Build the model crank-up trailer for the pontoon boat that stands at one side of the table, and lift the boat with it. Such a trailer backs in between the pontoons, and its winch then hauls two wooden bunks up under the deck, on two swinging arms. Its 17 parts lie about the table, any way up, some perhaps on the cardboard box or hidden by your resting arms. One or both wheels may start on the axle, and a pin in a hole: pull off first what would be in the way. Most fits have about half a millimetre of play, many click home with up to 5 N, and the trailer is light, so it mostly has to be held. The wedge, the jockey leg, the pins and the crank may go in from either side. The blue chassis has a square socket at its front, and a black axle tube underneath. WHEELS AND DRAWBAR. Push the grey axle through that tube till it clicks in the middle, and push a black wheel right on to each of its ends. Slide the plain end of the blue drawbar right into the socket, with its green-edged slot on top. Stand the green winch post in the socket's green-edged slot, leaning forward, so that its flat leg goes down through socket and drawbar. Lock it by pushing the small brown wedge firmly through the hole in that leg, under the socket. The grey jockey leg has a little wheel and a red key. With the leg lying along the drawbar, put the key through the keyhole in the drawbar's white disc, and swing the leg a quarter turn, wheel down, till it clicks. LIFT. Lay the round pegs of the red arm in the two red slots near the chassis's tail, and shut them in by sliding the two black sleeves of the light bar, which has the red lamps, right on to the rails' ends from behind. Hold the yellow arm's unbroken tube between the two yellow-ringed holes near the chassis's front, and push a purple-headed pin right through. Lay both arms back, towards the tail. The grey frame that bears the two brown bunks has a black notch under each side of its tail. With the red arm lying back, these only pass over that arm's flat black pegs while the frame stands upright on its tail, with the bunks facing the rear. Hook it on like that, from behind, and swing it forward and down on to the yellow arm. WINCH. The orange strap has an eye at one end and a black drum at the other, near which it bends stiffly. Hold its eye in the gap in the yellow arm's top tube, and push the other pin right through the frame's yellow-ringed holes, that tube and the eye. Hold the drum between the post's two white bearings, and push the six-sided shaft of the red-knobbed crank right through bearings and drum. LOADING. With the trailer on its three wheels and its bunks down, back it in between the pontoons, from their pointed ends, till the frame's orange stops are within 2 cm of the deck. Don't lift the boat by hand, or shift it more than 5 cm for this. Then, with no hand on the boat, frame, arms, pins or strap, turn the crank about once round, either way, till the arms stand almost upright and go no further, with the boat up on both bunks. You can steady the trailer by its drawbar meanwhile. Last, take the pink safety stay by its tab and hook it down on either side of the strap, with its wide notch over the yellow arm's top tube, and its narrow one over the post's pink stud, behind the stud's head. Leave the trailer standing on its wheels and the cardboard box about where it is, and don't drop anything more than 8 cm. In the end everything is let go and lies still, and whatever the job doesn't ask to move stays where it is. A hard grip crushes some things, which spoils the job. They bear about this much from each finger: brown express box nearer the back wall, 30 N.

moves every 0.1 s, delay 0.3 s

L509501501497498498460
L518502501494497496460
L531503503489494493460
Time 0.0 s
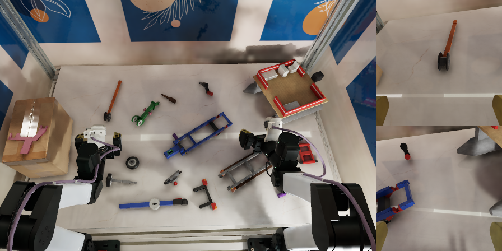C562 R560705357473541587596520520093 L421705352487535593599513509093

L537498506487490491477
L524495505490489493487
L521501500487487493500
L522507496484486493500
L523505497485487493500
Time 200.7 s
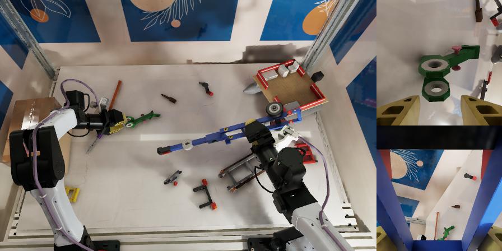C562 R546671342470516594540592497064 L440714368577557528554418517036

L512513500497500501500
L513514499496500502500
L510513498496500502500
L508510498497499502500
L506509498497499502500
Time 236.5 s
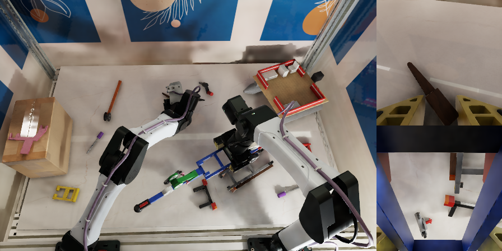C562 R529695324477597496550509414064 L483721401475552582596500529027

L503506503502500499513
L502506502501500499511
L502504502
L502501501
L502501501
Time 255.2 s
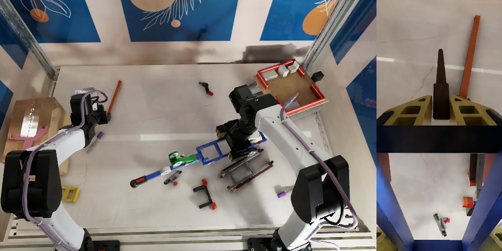C562 R529697335466594493537507407064 L412706379487564576599500517014

R485492531485517521490
R486492529485516521490
R486491526485515520490
R487491519487513518490
R488490515488511516490
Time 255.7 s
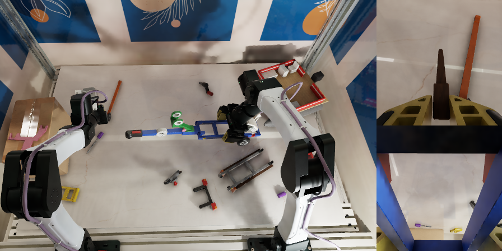C562 R527698353447585492516501401064 L412706379487564576599500517014

R489490506491507513490 L511497496500501497490
R490490503494504510490 L522494492501501494490
R492491498495502508490 L535491487501502489490
R492492498496501507490 L544490483501502485490
R493493498496501507490 L543493485501502485490
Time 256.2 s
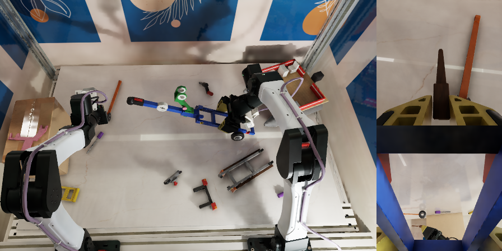C562 R525698361436577493502492400064 L412706379487563576599500517014

R493493498496501507490 L544495483500502483490
R494494497496500506490 L544496482499501482490
R496496498497500504490 L546496481499502481490
R498497498 L549493480500502481490
L549493480500502480490
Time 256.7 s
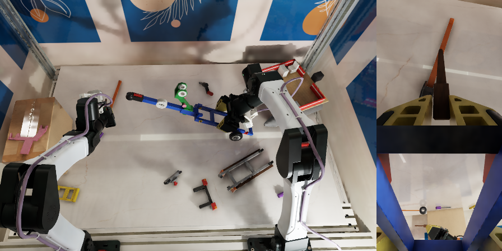C562 R524696361433574492502490400064 L424701373496561579598486515014

L548493481499501481490
L548491481500501480490
L548490481500501480490
L545491481500501481490
L546489483501501480490
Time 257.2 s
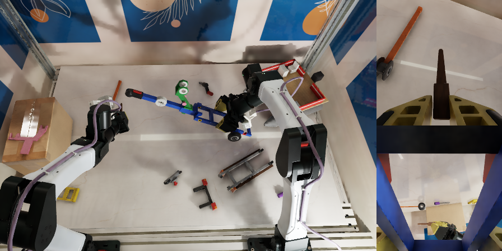C562 R523695360431571490502488401064 L440697366510559580593467513014

L546488483502500480490
L546486484503500480490
L546483485503500480490
L544481486504499480490
L542480487504498480490
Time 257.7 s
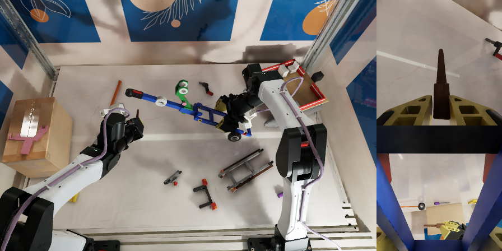C562 R523695360431571490502488401064 L456695358524556579585449511014

L541481487504497480490
L541480487505497480490
L540480487505497480490
L540479487505497480490
L540478487505497480490
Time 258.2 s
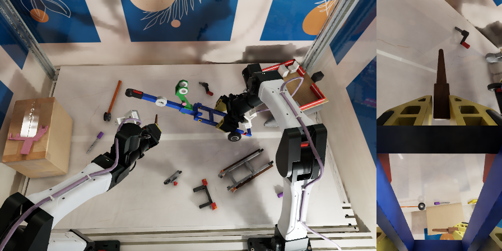C562 R523695360431571490502488401064 L473691350537549579573432508014

L539479488504497480490
L526485494503496485490
L522490497502496487490
L521493499502496489490
L525495498502498489490
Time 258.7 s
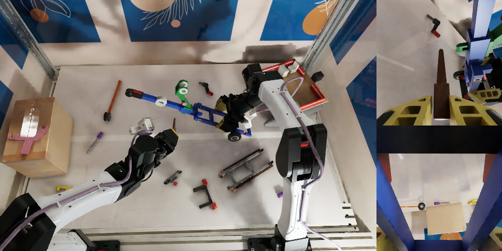C562 R523695360431571490502488401064 L489685343547538580558419505014

L524497498501498490490
L516497505501498492490
L511496510501498494490
L509496513502498496490
L509496514502498496490
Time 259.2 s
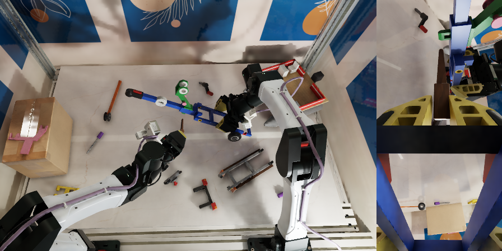C562 R523695360431571490502488401064 L494683341550532581549413505014

L509494516502499496490
L508493517502499496490
L508492515502499496490
L509493511502500496490
L510494508502501497490
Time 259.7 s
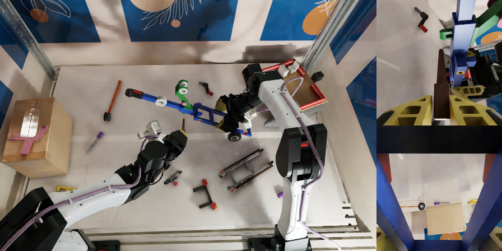C562 R523695360431571490502488401064 L495684343549532581548412506014

L510495508502501497490
L510495508502501497490
L510495507502501497490
L509496506501501497490
L505496503
L503497501
